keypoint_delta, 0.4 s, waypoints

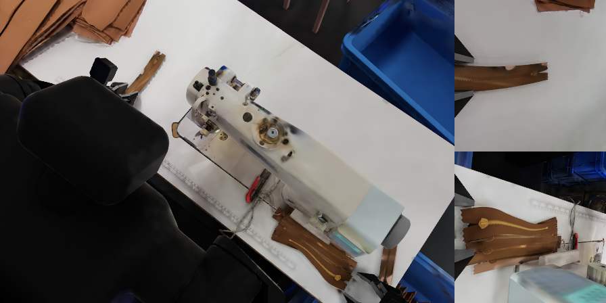R 300 1059 -40, -57 64 52, 59 -12 80, 48. L -264 1078 456, 42 72 54, 79 0 -62, 31. Camera 1093, 0 97 26, 100 0 0

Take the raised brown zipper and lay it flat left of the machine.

R487514502497500499505499504 L497495498513500490489500509
